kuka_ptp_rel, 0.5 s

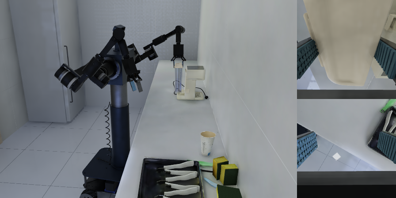R joints 52 -1 -109 101 123 -20, 354 -493 348, 31 -2 -95, 62 -75 22, 84. L joints -29 19 -78 71 -112 65, 465 458 282, 7 -25 -97, 98 18 2, 69. Torso joints 188. Base. Camera 780 -1947 852, -23 91 -34, 97 24 0

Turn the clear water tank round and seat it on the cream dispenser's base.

L: PTP_REL {A1 0.09, A2 0.45, A3 0.74, A4 0.26, A5 -0.36, A6 1.44}
L: GRIP(27.9)
